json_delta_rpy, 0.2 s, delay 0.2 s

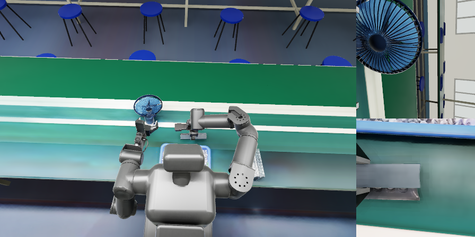R 410 -76 36, 0 0 -100, 100 6 0, 33. L 458 219 181, 95 -16 -26, -16 -99 1, 107. Camera -159 9 1306, 49 2 -87, 4 -100 1

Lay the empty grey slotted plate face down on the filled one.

{"right": {"position": {"x": 4.9, "y": 0.1, "z": -0.5}, "grip": 0.27}}
